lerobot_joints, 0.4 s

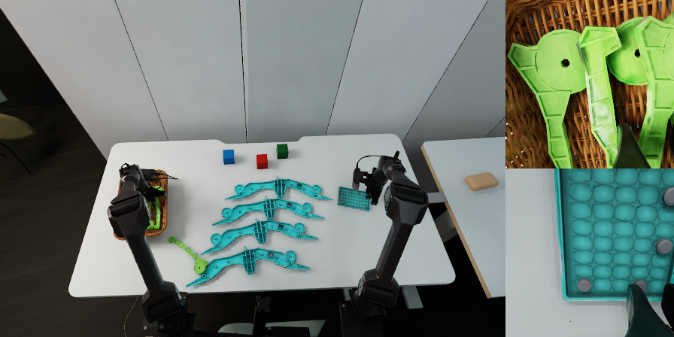R joints -23 128 -89 -1 52 -92, 406 -453 30, 2 -1 -100, 95 -30 2, 20. L joints 20 135 -98 -1 55 25, 431 463 33, 0 3 -100, -10 -99 -3, 31. Camera -147 49 1095, 56 -2 -83, -6 -100 -2
{"right_j1.pos": -22.6, "right_j2.pos": 127.9, "right_j3.pos": -89.0, "right_j4.pos": -0.8, "right_j5.pos": 52.1, "right_j6.pos": -92.0, "right_grip.pos": 20, "left_j1.pos": 20.2, "left_j2.pos": 134.8, "left_j3.pos": -97.5, "left_j4.pos": -0.9, "left_j5.pos": 55.2, "left_j6.pos": 24.9, "left_grip.pos": 31}

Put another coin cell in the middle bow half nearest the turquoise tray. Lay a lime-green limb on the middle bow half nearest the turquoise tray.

{"right_j1.pos": -22.4, "right_j2.pos": 128.8, "right_j3.pos": -87.8, "right_j4.pos": -0.8, "right_j5.pos": 50.7, "right_j6.pos": -92.1, "right_grip.pos": 21, "left_j1.pos": 20.2, "left_j2.pos": 134.9, "left_j3.pos": -97.5, "left_j4.pos": -0.9, "left_j5.pos": 55.1, "left_j6.pos": 24.9, "left_grip.pos": 32}
